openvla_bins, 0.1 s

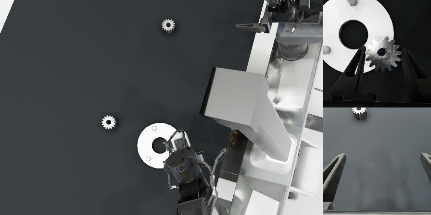R 235 -277 838, -84 -20 51, 31 -94 15, 94. L 50 119 839, -18 -39 90, 95 -30 6, 42. Camera 905, 0 -17 -99

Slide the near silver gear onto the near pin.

128 128 128 128 128 128 255 128 128 128 128 128 128 86
